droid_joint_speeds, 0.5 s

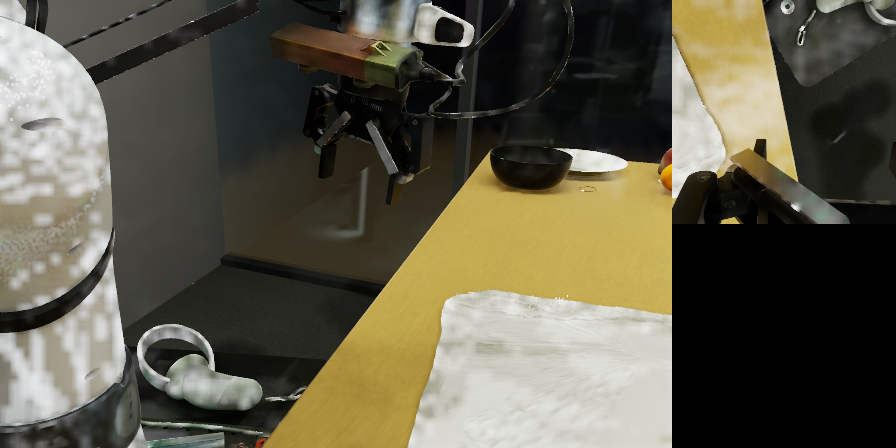R joints 35 -30 12 -158 17 128 -24, 277 -220 158, 10 12 -99, 53 84 16, 88. Camera -327 -229 344, 93 5 -35, 5 -100 0

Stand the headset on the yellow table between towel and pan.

[0.49, 0.09, 0.04, -0.13, 0.25, 0.06, -0.69, 0.00]
